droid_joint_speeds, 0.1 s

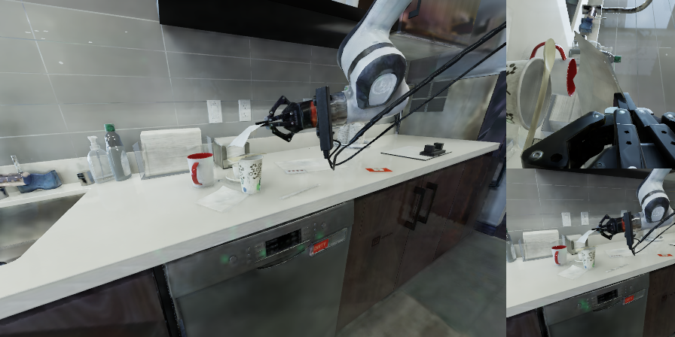R joints -32 4 25 -135 105 116 -51, 608 130 216, 55 82 -16, 9 13 99, 2. Camera 131 353 252, 88 -36 -31, -39 -92 -4

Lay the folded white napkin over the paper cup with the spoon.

[-0.01, 0.16, -0.01, -0.02, 0.02, -0.01, -0.18, 1.00]
